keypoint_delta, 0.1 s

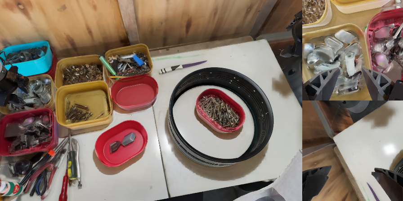R 457 526 473, 7 91 42, -33 42 -85, 79. L -479 671 324, 1 100 0, 1 0 -100, 40. Camera 775, 0 91 42, 100 0 0

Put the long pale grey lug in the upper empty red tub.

R500500500498502496501498504 L500502501499500505500500496
